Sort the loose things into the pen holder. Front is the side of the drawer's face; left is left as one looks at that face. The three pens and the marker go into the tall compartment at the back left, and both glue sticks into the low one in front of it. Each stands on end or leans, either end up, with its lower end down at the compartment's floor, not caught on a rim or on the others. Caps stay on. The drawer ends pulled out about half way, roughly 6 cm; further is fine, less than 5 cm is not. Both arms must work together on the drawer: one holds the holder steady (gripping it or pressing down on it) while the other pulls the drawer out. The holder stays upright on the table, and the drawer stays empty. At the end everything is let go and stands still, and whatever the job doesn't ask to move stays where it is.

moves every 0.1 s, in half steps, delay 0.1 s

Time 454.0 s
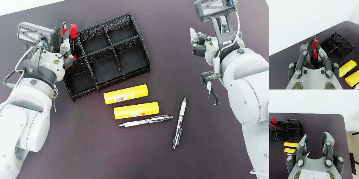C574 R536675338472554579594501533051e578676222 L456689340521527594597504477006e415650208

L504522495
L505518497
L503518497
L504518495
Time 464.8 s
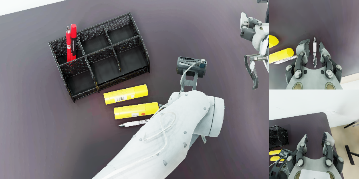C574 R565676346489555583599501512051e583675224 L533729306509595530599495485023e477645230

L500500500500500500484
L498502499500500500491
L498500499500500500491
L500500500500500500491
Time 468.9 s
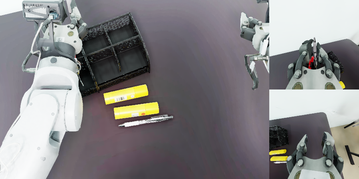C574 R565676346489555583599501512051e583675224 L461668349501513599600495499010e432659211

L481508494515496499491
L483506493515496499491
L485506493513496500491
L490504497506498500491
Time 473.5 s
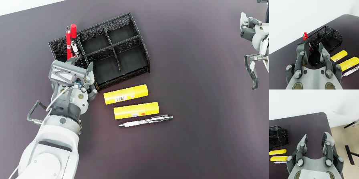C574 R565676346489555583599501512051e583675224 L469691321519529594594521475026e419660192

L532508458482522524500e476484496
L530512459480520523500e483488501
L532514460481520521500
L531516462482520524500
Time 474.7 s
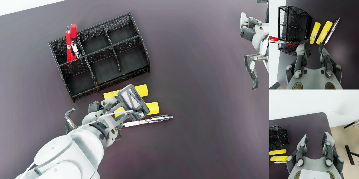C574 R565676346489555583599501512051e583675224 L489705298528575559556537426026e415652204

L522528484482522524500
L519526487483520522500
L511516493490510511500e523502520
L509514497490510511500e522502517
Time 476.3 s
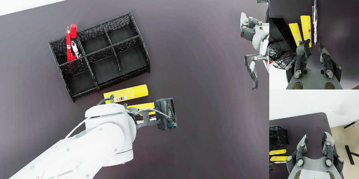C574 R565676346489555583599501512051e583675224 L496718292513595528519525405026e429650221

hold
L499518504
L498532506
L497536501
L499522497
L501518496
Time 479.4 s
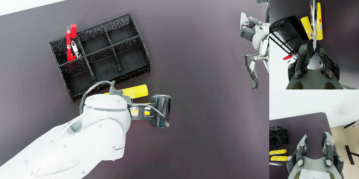C574 R565676346489555583599501512051e583675224 L489708302504592539491539408008e425643226

L467444544517526518492
L466446546517526520492e472438522
L464448547517526520492e471430524
L461448548517528520492
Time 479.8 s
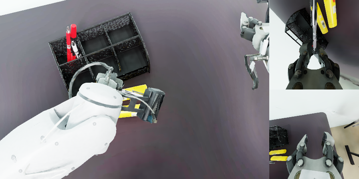C574 R565676346489555583599501512051e583675224 L483697311501587550468548418008e421633229

L459452548517526520492
L462454547517526520492
L463458545517526520492e479422514
L461458544516526522492e483414513
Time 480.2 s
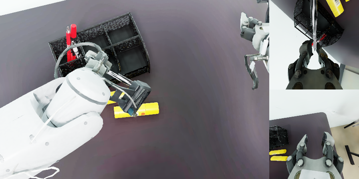C574 R565676346489555583599501512051e583675224 L477688321501580560446551433008e416622232

L456458547517526524492
L461462544517526520492
L462468540517526520492
L462468540517524520492e494444500
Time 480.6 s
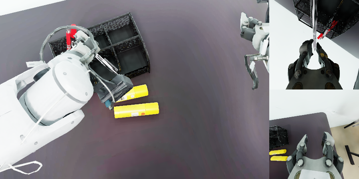C574 R565676346489555583599501512051e583675224 L469679331503571571424548456008e413607233

L466472535516524522492e497448501
L466472535516526522492
L471478531515526519492
L467478531516524522492
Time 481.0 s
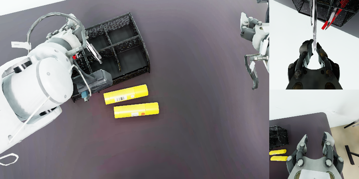C574 R565676346489555583599501512051e583675224 L465674337508563577413542475008e412600233

L472482527516526522492
L476484524515526519492
L477490518515524519492
L478490516517524520492
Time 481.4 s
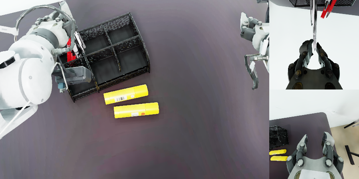C574 R565676346489555583599501512051e583675224 L461670343516555582405530498008e412595232

L484496512517524520492
L484496512517524520492
L490500505515526519492
L493500502514524521492
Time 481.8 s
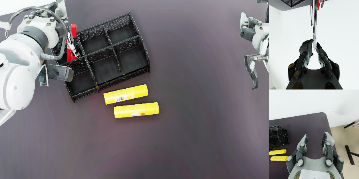C574 R565676346489555583599501512051e583675224 L460669345525547585403515520008e412594232

L501504498515524519492
L506506496517526520492
L504510493513520517492
L505510491509516511492
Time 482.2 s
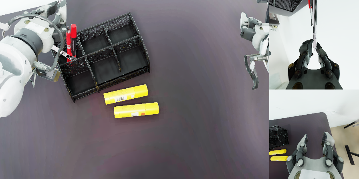C574 R565676346489555583599501512051e583675224 L460669344534541584408497539008e413593233

L507510490507516511492e519484512
L505510491505512510492e524480516
L501504496502506507492
hold
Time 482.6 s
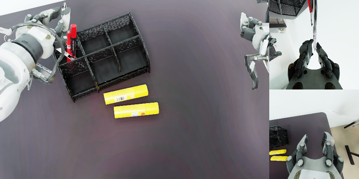C574 R565676346489555583599501512051e583675224 L462671342540540583413489547008e415592234

hold
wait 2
L501518503501504498492
L501536504499508497492
L499564502496512499492
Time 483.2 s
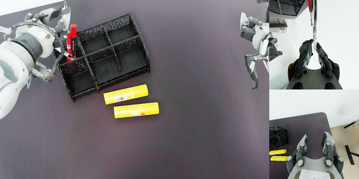C574 R565676346489555583599501512051e583675224 L462672343542539582414489550008e416593235

L501572504497516497492e540548527
L499550502496508499492e538524525
L492544498
L492544498500502500492
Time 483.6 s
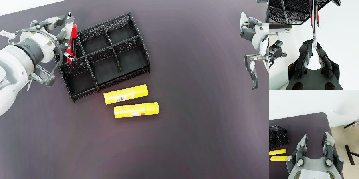C574 R565676346489555583599501512051e583675224 L462683344549540578418491556008e422601239

L491552495
L497534495e522518511
L499524496e524510512
L497524495
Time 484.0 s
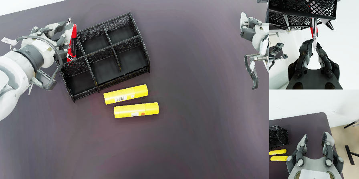C574 R565676346489555583599501512051e583675224 L461690343550540577418492557008e424605241

L493526496
L496524494
L497520495
L499518496
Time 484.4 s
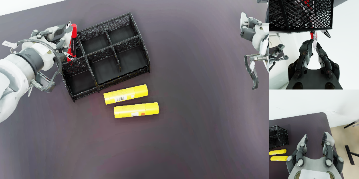C574 R565676346489555583599501512051e583675224 L460694343549540577418492557008e426608241

L499520496e517512506
L499518496e517510506
L499516496497502501520
L499510496498502499520
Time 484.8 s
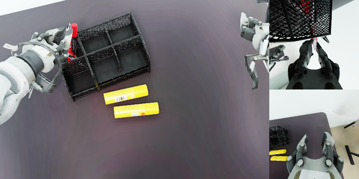C574 R565676346489555583599501512051e583675224 L459696343550540577418492557010e428610242

L499506497500500500515
L501506498
L501506498
L501504498
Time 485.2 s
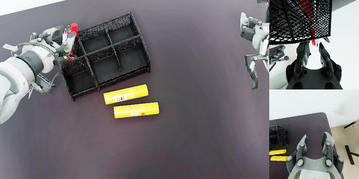C574 R565676346489555583599501512051e583675224 L459697342550540577418492557026e428610242

hold
hold
hold
L494482479498500499500
L490462459496498499500
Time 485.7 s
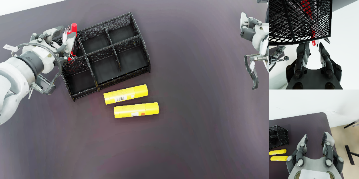C574 R565676346489555583599501512051e583675224 L460697341550540577418492557026e428609242

L490458459488486492500
L500468462482476484500
L511480466479474481500
L514486471479474481500
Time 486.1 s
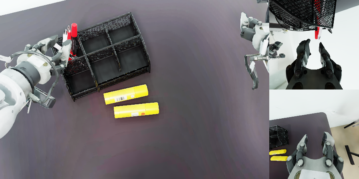C574 R565676346489555583599501512051e583675224 L459691332542546578411506545026e422596239

L514488475479472481505
L517490474478472483505
L519492473478474483505
L521494473479474481500
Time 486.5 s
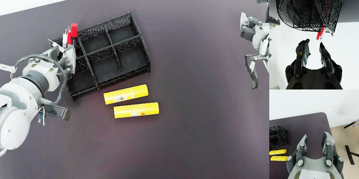C574 R565676346489555583599501512051e583675224 L461691327533553578406522526030e419591237

L521496473479474481500
L523498474479474481500
L525500474479474481500
L526502473479474481500
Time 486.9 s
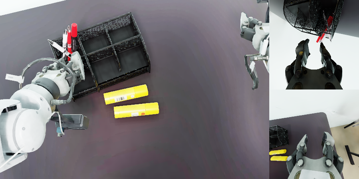C574 R565676346489555583599501512051e583675224 L465691321526562574407536502032e417589235

L528504473478474483500
L528508473478474483500
L530510472479474481500
L528512471479474481500
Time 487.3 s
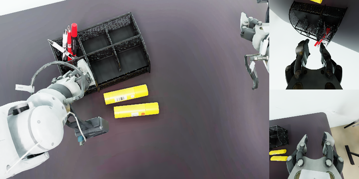C574 R565676346489555583599501512051e583675224 L469693316520571568414546477032e417589235

L528514473479474481500
L527514475478472483500
L529514476478472483500
L533516477479474481500e496532501
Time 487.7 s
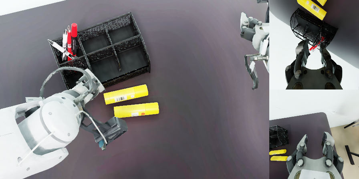C574 R565676346489555583599501512051e583675224 L474697310516579559428550452032e416593235

L528518478479474481500e496536501
L523518480479472481500
L523518482478472483500
L524520483478472483500
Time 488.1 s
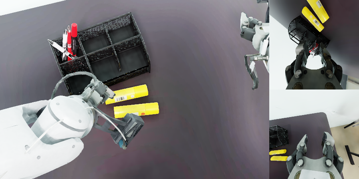C574 R565676346489555583599501512051e583675224 L479701305517586548447549431032e416599236

L524520483478472483520
L522520484478474483520
L521520488478474483512
L519522487478472483500
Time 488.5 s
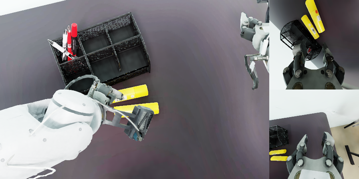C574 R565676346489555583599501512051e583675224 L484705301520591537468542415050e417604237

L518522489478472483500
L518522491478474483500
L509512499489484490500e501526496
L504512499490486493500e499526496
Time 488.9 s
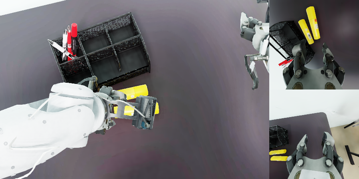C574 R565676346489555583599501512051e583675224 L487710299525593527489530405051e419609237

L508514496485482489500
L505514497487482489500
L506512500489484490500
L504512501489484490500
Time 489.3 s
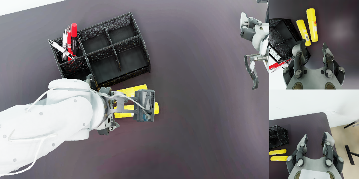C574 R565676346489555583599501512051e583675224 L488713298528593521502522402051e419614236

L502514501488484492500
L504512499490486493500
L504506501495494496500
hold
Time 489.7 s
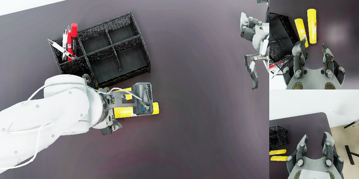C574 R565676346489555583599501512051e583675224 L489715297532593517512514402051e420617236

hold
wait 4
L504520501501498498500
L507538504
L506542502
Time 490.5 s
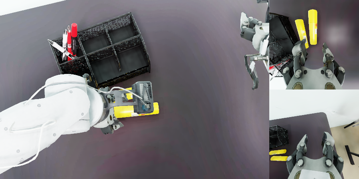C574 R565676346489555583599501512051e583675224 L490717298533593518514514402051e421618236

L504530501
L502524501
L500522500
L498522499
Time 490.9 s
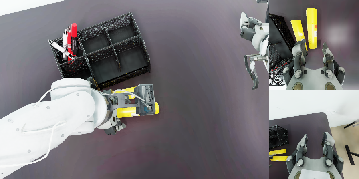C574 R565676346489555583599501512051e583675224 L491723299533593517514514402051e424622237

L500518500
L500518500
L500514500
L498512499500498500482
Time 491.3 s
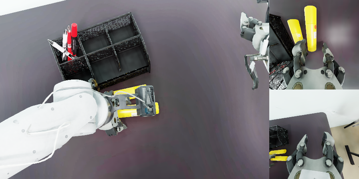C574 R565676346489555583599501512051e583675224 L491726299533593517514514402051e426624237

L498512499500498500482
L498510499500500500460
L498506499500502500464
L496504499499500502467
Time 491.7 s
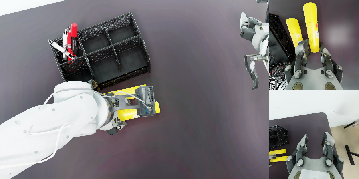C574 R565676346489555583599501512051e583675224 L491728299533593518515513402033e426625237

L497504497499500502468
L497504497499500502468
L497504497
L497504497
L497504497
L497504497
L497504497
L492476499501502504490
L485446500502504507490
